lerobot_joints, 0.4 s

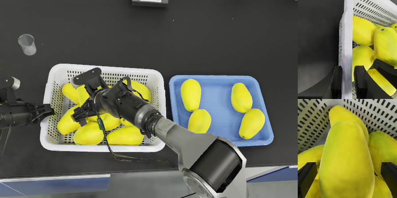R joints 43 112 -78 1 38 8, 332 18 93, 34 27 -90, 58 -82 -3, 83. L joints -6 87 -40 -59 35 34, 302 150 105, 39 -54 -75, -3 -82 57, 15. Camera -3 -1 859, 42 -17 -89, -6 -99 16
{"right_j1.pos": 42.8, "right_j2.pos": 112.1, "right_j3.pos": -78.3, "right_j4.pos": 0.6, "right_j5.pos": 37.6, "right_j6.pos": 8.5, "right_grip.pos": 85, "left_j1.pos": -6.5, "left_j2.pos": 86.9, "left_j3.pos": -40.0, "left_j4.pos": -59.0, "left_j5.pos": 35.0, "left_j6.pos": 33.5, "left_grip.pos": 15}

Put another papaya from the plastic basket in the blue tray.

{"right_j1.pos": 42.8, "right_j2.pos": 111.9, "right_j3.pos": -79.0, "right_j4.pos": 1.3, "right_j5.pos": 39.3, "right_j6.pos": 8.7, "right_grip.pos": 50, "left_j1.pos": -6.5, "left_j2.pos": 87.2, "left_j3.pos": -39.6, "left_j4.pos": -58.6, "left_j5.pos": 34.8, "left_j6.pos": 33.5, "left_grip.pos": 0}
